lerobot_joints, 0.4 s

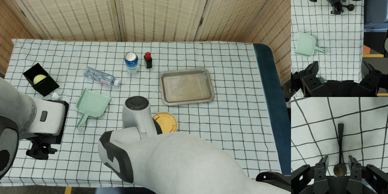R joints 31 20 5 -136 21 141 -14, 326 46 30, -33 7 -94, -21 -98 0, 41. L joints 0 -41 -1 -153 -1 113 45, 337 246 315, 2 -1 -100, -100 0 -2, 85. Camera 233 -17 858, 39 3 -92, 6 -100 -1
{"right_j1.pos": 31.5, "right_j2.pos": 19.8, "right_j3.pos": 5.3, "right_j4.pos": -136.5, "right_j5.pos": 20.6, "right_j6.pos": 140.8, "right_j7.pos": -13.6, "right_grip.pos": 48, "left_j1.pos": -0.1, "left_j2.pos": -40.6, "left_j3.pos": -0.5, "left_j4.pos": -152.6, "left_j5.pos": -0.7, "left_j6.pos": 113.0, "left_j7.pos": 45.0, "left_grip.pos": 100}

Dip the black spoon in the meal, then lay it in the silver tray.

{"right_j1.pos": 31.2, "right_j2.pos": 22.4, "right_j3.pos": 5.4, "right_j4.pos": -135.4, "right_j5.pos": 21.0, "right_j6.pos": 142.4, "right_j7.pos": -14.6, "right_grip.pos": 49, "left_j1.pos": -0.1, "left_j2.pos": -40.6, "left_j3.pos": -0.5, "left_j4.pos": -152.6, "left_j5.pos": -0.7, "left_j6.pos": 113.0, "left_j7.pos": 45.0, "left_grip.pos": 100}
